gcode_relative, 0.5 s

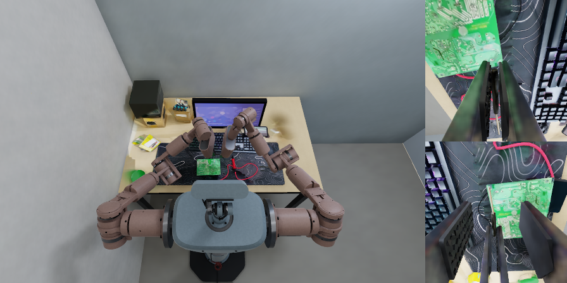R 442 -34 166, 2 21 -98, -99 14 1, 40. L 453 21 135, -2 -21 -98, 99 -15 1, 6. Camera -154 14 1321, 50 1 -86, -1 -100 -1

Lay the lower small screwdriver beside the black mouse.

T1 G91 G1 X-0.4 Y1.2 Z-0.3 A0.2 B0.0 C0.2 S38.6
T2 G91 G1 X0.8 Y1.8 Z-0.4 A0.1 B0.0 C0.2 S0.0
